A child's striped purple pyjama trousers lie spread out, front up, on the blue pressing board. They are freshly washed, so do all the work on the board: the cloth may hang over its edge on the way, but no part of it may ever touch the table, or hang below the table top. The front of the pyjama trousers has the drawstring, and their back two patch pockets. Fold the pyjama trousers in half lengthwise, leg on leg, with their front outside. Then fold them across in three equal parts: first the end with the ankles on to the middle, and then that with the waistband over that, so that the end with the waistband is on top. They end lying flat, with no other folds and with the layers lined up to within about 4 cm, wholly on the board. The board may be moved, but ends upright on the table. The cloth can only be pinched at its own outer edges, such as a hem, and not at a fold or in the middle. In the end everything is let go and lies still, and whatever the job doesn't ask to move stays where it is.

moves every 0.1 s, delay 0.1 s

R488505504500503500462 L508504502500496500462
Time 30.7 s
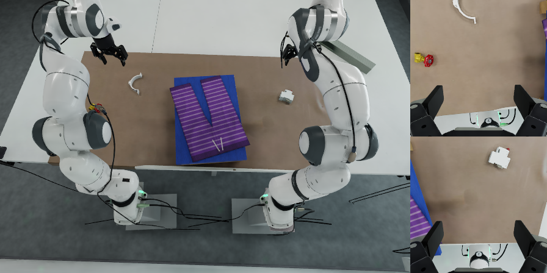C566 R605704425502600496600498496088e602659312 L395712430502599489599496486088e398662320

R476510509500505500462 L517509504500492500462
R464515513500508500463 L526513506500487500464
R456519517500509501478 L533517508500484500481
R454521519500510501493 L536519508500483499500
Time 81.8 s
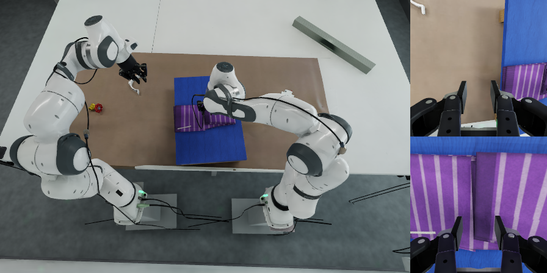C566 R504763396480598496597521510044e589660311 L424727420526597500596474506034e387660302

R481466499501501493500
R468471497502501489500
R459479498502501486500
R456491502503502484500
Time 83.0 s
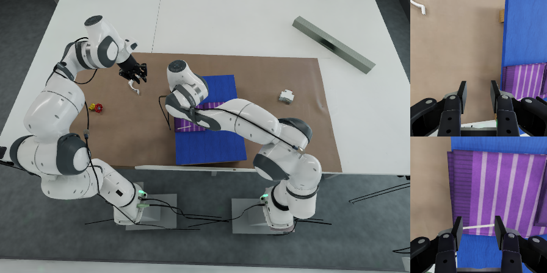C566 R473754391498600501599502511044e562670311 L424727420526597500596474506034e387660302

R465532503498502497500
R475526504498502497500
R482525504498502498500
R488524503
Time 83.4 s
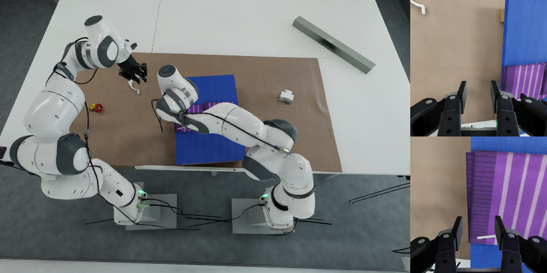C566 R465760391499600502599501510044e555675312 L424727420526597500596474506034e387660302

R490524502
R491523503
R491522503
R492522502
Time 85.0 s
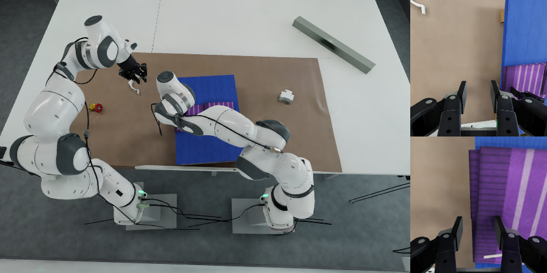C566 R462771391500600500600500508044e550679314 L424727420526597500596474506034e387660302

R498502502
R498502502
R499502501
R499502501
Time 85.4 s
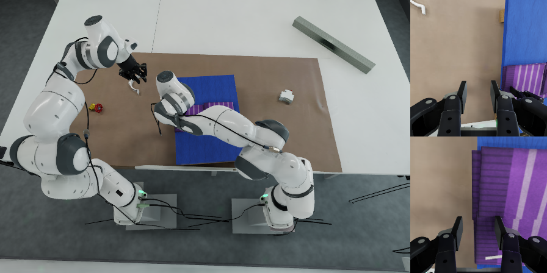C566 R462771392500600500600500508044e550680314 L424727420526597500596474506034e387660302

R500502500
R501502499
R502502498
R502502498
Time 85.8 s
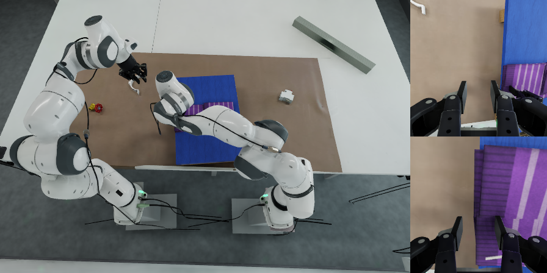C566 R461771392500600500600500508044e549680314 L424727420526597500596474506034e387660302

R502502498
R502502498499499499460
R502502498499499499460
R502502498499499499460
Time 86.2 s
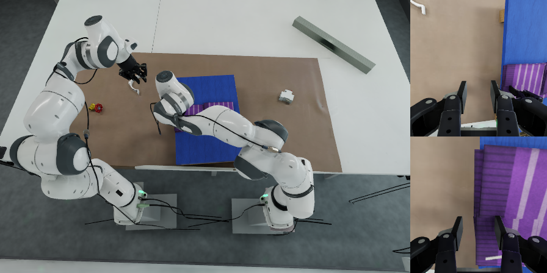C566 R461771392500600500600500508036e549680315 L424727420526597500596474506034e387660302

R502503498499499499471
R503504497499499499486
R504504497499499499488
R504503497499499499488
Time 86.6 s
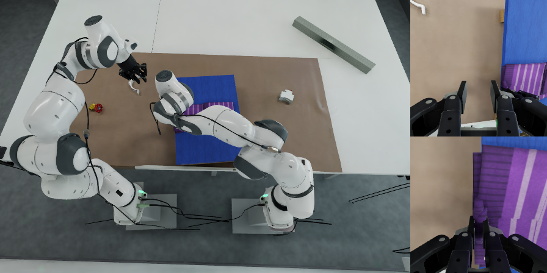C566 R461770393499600500600501509012e549680315 L424727420526597500596474506034e387660302

R504503497499499499488
R504503497
R504503497
R504503498
R504503498
R504503497
R504503497
R504503497
R504503497
R504503497
R504503497
R504503497
R504503497
R507493498499500500490
R510482498
R518464499499499503490
R525447499499499505490
R537432499499499507490
R548426497498499509490
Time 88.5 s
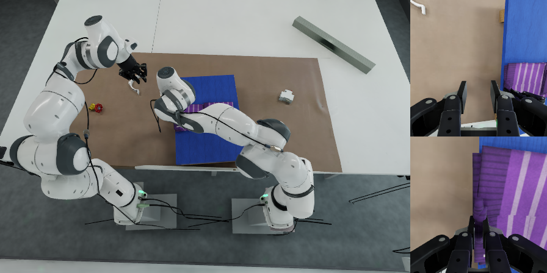C566 R462764394496600500600503508012e552678315 L424727420526597500596474506034e387660302

R544444494498499506490
R549450492498499508490
R552453493498498510490
R559453495499498515490
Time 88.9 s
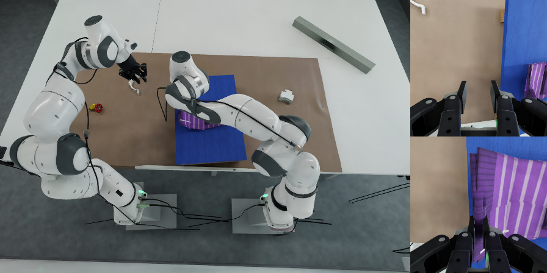C566 R471746396487599498599513507012e565669314 L424727420526597500596474506034e387660302

R566451497499498519490
R568459494498498521490
R567469490498498521490
R559479487498498519490
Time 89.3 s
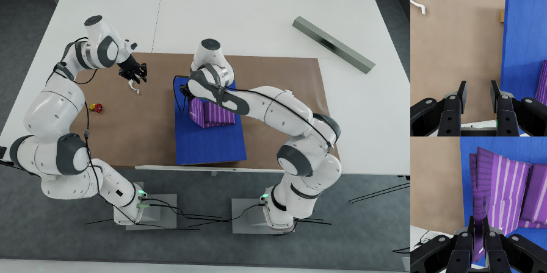C566 R486733399471596498595530507012e584662312 L424727420526597500596474506034e387660302

R554489485497498520490
R551495486497498521490
R543498486497498520490
R544504486497498521490
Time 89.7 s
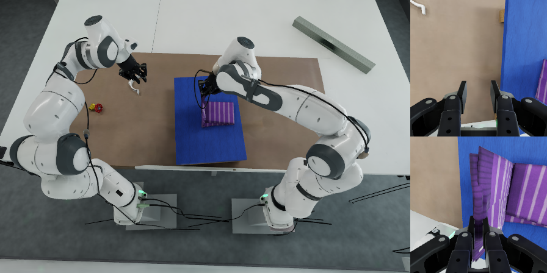C566 R501728400454589497588546507012e604659308 L424727420526597500596474506034e387660302

R545508486497498523490
R536509485497498520490
R537513484497498521490
R536516483497498522490
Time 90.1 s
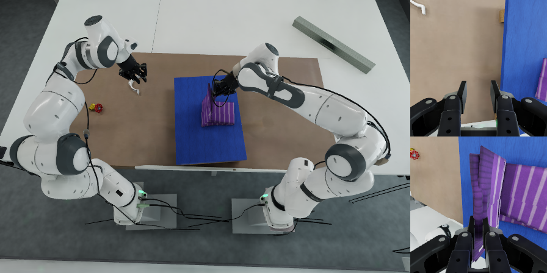C566 R513730402439579496579561506012e617660306 L424727420526597500596474506034e387660302

R529514483497498519490
R529520483497498519490
R527523482497497521490
R520520482497497518490
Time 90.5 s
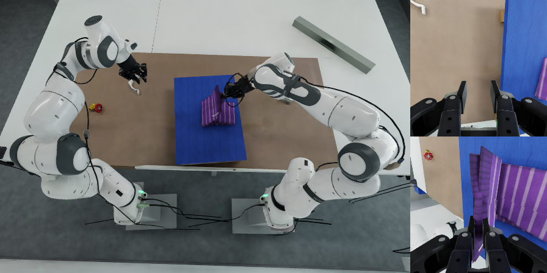C566 R524736403427568495568573505012e627662305 L424727420526597500596474506034e387660302

R518524482497497516490
R515525482498497514490
R507518482498498511490
R505519482498498510490
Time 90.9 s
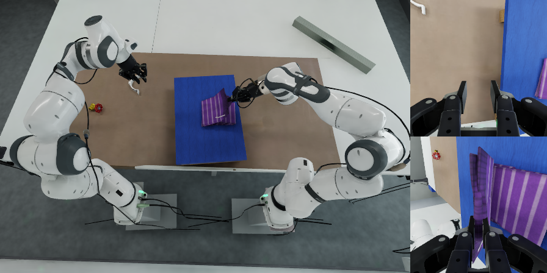C566 R532744403420560495560580505012e634665306 L424727420526597500596474506034e387660302

R503518483498498509490
R503519484499497508490
R499514484499497508490
R497512483498497507490
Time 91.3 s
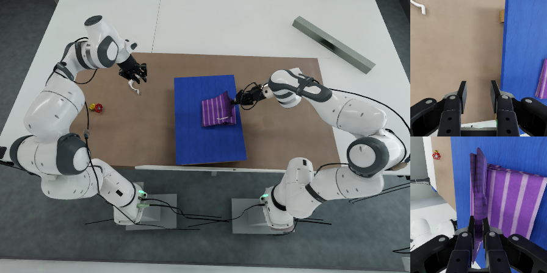C566 R537750403418557495557582504012e636666308 L424727420526597500596474506034e387660302

R495511483498498507490
R495511483498498507490
R495511484498498507490
R495510484499498507490
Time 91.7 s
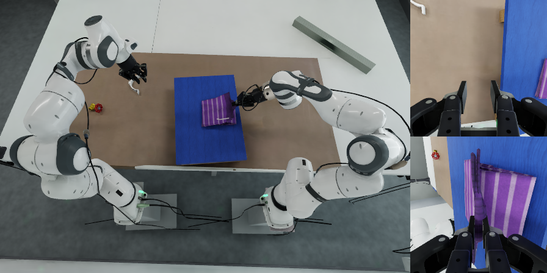C566 R539753403417556494556583504012e637667309 L424727420526597500596474506034e387660302

R494509484499498507490
R494509484498497507490
R493507483498497507490
R491505483498497507490
